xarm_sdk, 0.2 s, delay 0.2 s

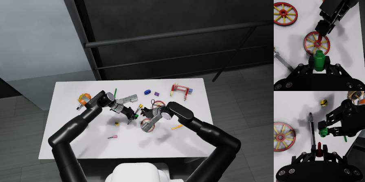R 444 -66 182, 25 52 -82, 55 62 56, 13. L 443 -10 149, -17 -65 -74, -96 -6 28, 19. Camera 50 -2 1277, 46 -3 -89, -6 -100 0
right.set_servo_cartesian([444.2, -66.3, 182.3, 145.4, -7.3, 143.5])
right.set_gripper_position(169)
left.set_servo_cartesian([443.2, -10.2, 149.4, 159.2, -37.7, -73.2])
left.set_gripper_position(243)

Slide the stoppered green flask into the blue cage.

right.set_servo_cartesian([443.3, -57.9, 180.3, 145.0, -6.8, 143.7])
right.set_gripper_position(0)
left.set_servo_cartesian([439.4, -11.6, 146.4, 158.5, -37.4, -73.1])
left.set_gripper_position(44)
